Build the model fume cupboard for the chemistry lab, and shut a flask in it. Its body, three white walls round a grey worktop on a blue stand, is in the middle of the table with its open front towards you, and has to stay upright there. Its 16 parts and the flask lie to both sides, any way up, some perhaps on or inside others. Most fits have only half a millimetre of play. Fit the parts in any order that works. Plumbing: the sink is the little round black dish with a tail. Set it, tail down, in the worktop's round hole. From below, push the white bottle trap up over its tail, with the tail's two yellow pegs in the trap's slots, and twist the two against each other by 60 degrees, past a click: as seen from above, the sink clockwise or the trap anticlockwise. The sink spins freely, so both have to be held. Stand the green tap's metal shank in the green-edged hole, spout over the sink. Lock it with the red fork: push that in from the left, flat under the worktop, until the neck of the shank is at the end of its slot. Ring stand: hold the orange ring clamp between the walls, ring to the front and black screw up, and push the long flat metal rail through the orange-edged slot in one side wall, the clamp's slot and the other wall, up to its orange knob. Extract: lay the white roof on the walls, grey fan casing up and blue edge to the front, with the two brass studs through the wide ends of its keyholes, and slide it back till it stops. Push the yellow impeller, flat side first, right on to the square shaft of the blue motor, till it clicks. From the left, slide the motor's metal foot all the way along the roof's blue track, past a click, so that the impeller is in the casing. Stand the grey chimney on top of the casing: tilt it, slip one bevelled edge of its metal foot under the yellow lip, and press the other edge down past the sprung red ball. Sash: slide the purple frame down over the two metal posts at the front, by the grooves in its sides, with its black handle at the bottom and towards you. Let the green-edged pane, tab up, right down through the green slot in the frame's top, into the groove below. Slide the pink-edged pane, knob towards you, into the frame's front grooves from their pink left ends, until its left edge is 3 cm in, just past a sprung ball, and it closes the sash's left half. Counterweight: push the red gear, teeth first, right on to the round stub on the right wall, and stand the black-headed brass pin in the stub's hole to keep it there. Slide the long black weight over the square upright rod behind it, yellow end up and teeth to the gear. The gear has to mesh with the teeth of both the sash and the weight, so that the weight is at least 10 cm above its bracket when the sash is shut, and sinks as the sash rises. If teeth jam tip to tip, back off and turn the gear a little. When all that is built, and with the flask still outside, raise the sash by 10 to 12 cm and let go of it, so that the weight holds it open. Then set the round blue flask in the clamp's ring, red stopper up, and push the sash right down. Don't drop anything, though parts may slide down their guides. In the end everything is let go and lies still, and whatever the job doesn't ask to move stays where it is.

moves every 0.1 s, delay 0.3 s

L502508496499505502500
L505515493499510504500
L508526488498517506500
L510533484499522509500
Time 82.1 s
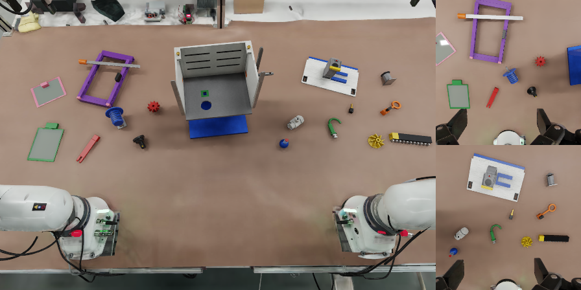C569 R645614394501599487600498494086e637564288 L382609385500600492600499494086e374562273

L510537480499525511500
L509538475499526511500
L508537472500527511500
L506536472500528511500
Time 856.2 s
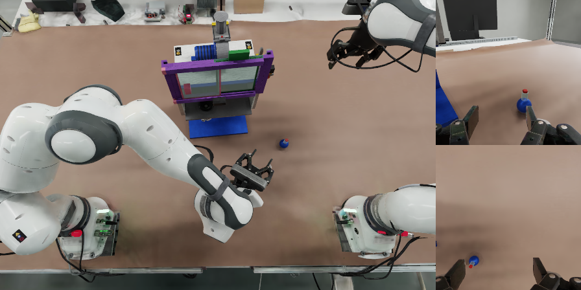C569 R603653376500600500600500501084e633561262 L545707320555526579583497444062e433605306

L523538496500508503500
L520538496500507503500
L517535494499506503500
L515532490499506502500
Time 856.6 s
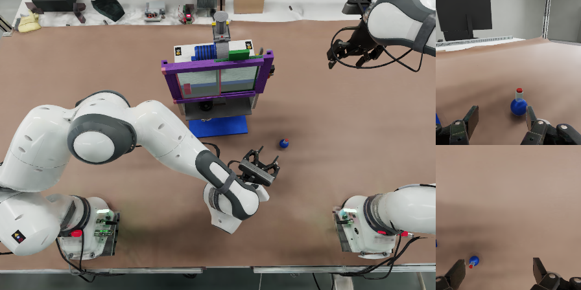C569 R603653376500600500600500501084e633561262 L553713325557525578581499441062e436613308

L513530487499506502500
L511528486499506502500e510517495
L510528485499506502500e510515494
L510527485499506502500
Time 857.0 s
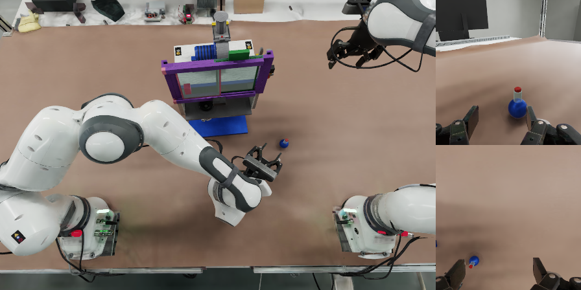C569 R603653376500600500600500501084e633561262 L557716329559525577579500439062e437617309

L509527485499505502500
L506526484498505501500
L504526483498504501500
L502526482498504501500e506513498
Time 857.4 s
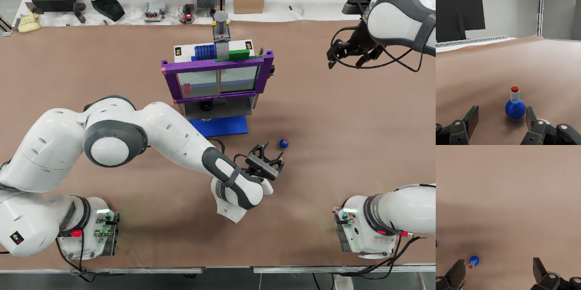C569 R603653376500600500600500501084e633561262 L559718331560524576578502438062e439618308

L502526481498504501500
L501525481498504501500
L501525480497504501500
L500522484497503501500
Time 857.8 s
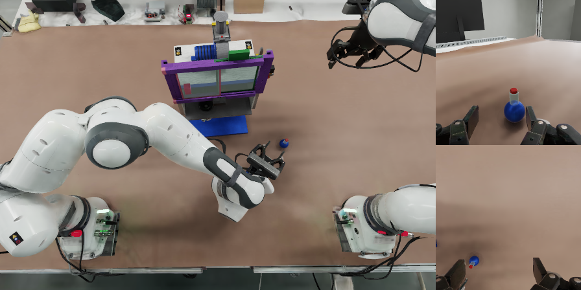C569 R603653376500600500600500501084e633561262 L560718331560524576578502438062e439619307

L500516490
L500508496
hold
L501496501
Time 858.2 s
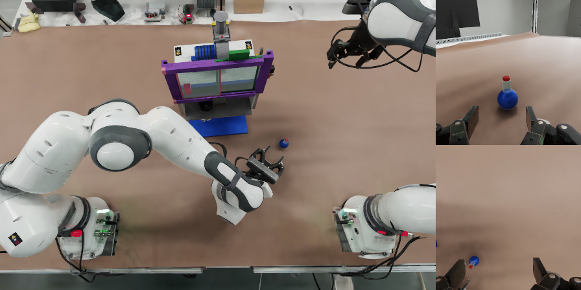C569 R603653376500600500600500501084e633561262 L560724326562526574576502435062e440621307

L501495501
L500496500
L499497499
L498498500
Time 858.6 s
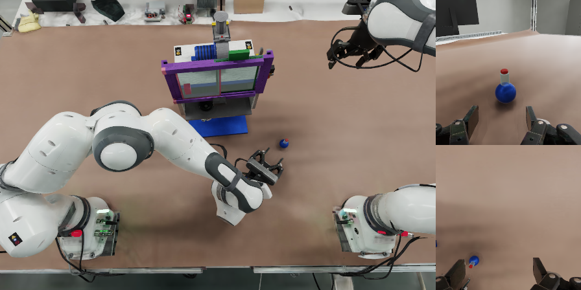C569 R603653376500600500600500501084e633561262 L561725327562526574576501435062e441622307

L498498500
L497498501
L497498501
L497498501
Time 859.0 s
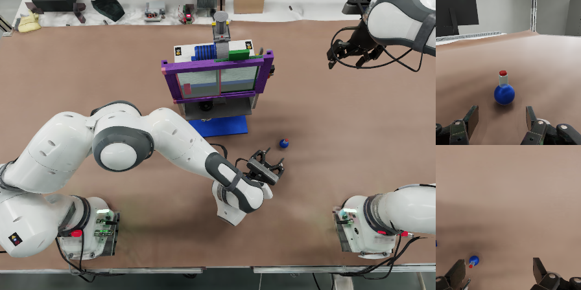C569 R603653376500600500600500501084e633561262 L561725327562527573576501435062e441622307

L505500509
L512502518
L512502517
L516504521
L517508520
L518511518e508517494
L517513517e510519493
L514513511
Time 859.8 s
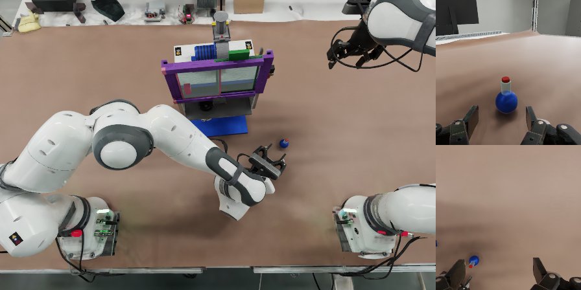C569 R603653376500600500600500501084e633561262 L564724331563527573576500435062e440622308

L514512507
L514512504
L514511504
L514511506
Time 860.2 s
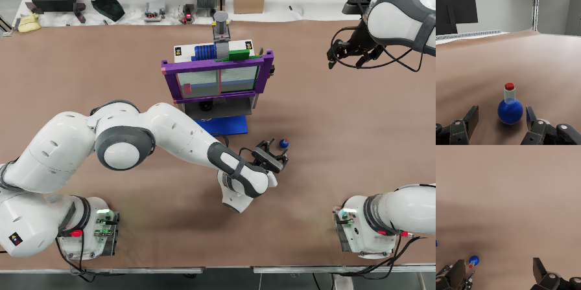C569 R603653376500600500600500501084e633561262 L566725336563528573576500435062e441624308

L514511507e511516488
L513511507e511515488
L511510504
L509509501
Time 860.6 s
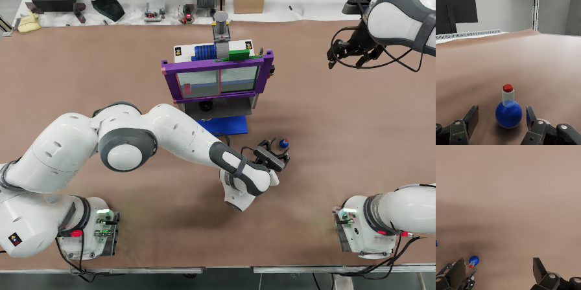C569 R603653376500600500600500501084e633561262 L568726338563528573576500435062e441626307

L507509499
L506509499
L505509500
L505509500
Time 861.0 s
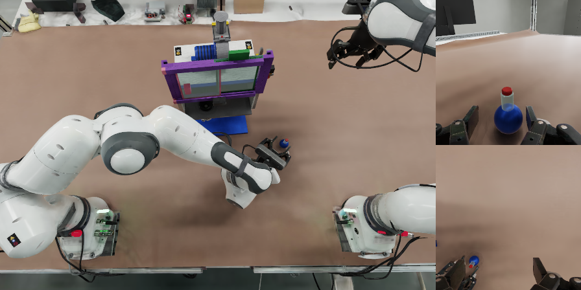C569 R603653376500600500600500501084e633561262 L570726340564527572575501434062e442627306

L504509500
L503507499
L501504500
hold
